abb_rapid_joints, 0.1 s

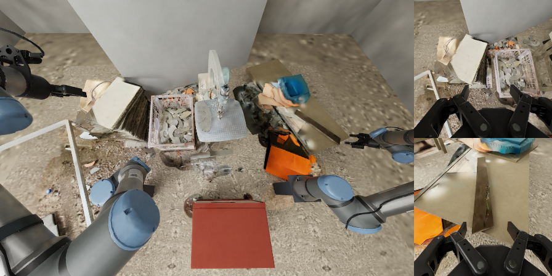R joints -150 -138 -93 -51 134 -107, 356 -1061 237, 52 47 -71, 67 -74 0, 88. L joints -44 -53 -110 -84 70 40, 374 614 733, 51 3 -86, 1 -100 -2, 87. Camera -4 80 1154, 39 -2 -92, -2 -100 1
T_ROB_R: MoveAbsJ [-149.9,-137.9,-93.2,-50.7,133.7,-107.4], vmax, fine, tool0;
T_ROB_R: g_MoveTo 87.6;
T_ROB_L: MoveAbsJ [-44.3,-52.6,-110.0,-83.5,69.9,40.3], vmax, fine, tool0;
T_ROB_L: g_MoveTo 87.5;

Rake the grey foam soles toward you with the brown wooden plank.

T_ROB_R: MoveAbsJ [-148.9,-138.8,-94.4,-47.7,133.9,-106.1], vmax, fine, tool0;
